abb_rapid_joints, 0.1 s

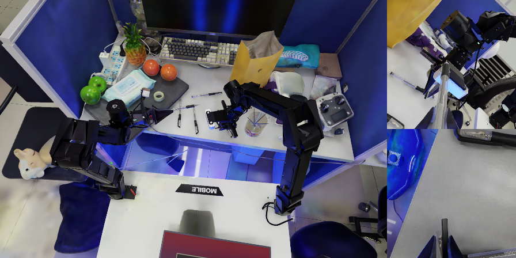R joints 30 110 77 -49 -18 -79, 301 -73 40, -8 32 -95, 94 33 3, 10. L joints -2 83 18 65 69 -39, 275 136 176, 33 -94 0, -70 -25 67, 8. Camera -176 14 894, 47 3 -88, 9 -100 1
T_ROB_R: MoveAbsJ [30.5,110.4,76.5,-49.0,-18.0,-78.6], vmax, fine, tool0;
T_ROB_R: g_MoveTo 9.6;
T_ROB_L: MoveAbsJ [-1.7,83.1,18.0,64.5,69.0,-39.3], vmax, fine, tool0;
T_ROB_L: g_MoveTo 8.2;

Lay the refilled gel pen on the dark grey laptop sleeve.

T_ROB_R: MoveAbsJ [30.8,112.7,76.5,-48.5,-19.2,-78.1], vmax, fine, tool0;
T_ROB_R: g_MoveTo 0.0;
T_ROB_L: MoveAbsJ [-1.8,82.6,18.0,64.5,68.8,-26.0], vmax, fine, tool0;
T_ROB_L: g_MoveTo 0.0;
